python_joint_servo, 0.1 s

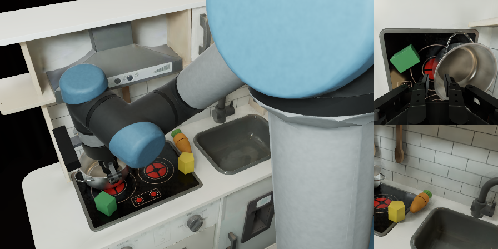R joints -162 -77 125 -147 -99 -72, 444 248 65, 21 -9 -97, 98 0 21, 26. Camera -113 355 641, 68 -37 -63, -48 -88 0
arm.servo_j([-2.823, -1.339, 2.176, -2.574, -1.722, -1.259])
arm.gripper.move(0.026)

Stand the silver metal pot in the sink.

arm.servo_j([-2.831, -1.296, 2.189, -2.631, -1.722, -1.259])
arm.gripper.move(0.000)
